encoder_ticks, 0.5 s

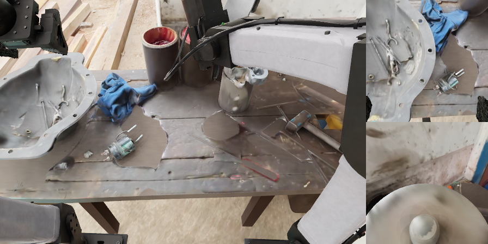R joints 32 97 73 -11 62 31, 439 -133 258, 79 -55 -27, -57 -82 2, 76. L joints 13 77 98 -85 8 8, 272 271 314, 46 -3 -89, 3 -100 5, 94. Camera -90 -7 567, 62 3 -78, 4 -100 -1
2412,3152,2880,1921,2754,2399,76,2191,2920,3166,1086,2137,2137,94

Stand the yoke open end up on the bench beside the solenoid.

2416,3122,2978,1848,2772,2406,35,2166,2958,3150,1081,2225,2051,94
